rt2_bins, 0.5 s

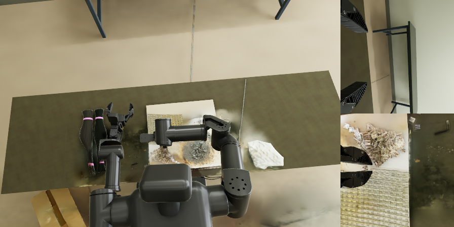R 317 1 60, 1 0 -100, 100 -6 1, 13. L 585 236 138, 95 -14 -28, -15 -99 -2, 105. Camera 54 -21 1411, 32 -2 -95, -11 -99 -2

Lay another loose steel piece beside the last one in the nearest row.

0 129 126 120 128 129 122 236 128 128 128 128 128 128 0
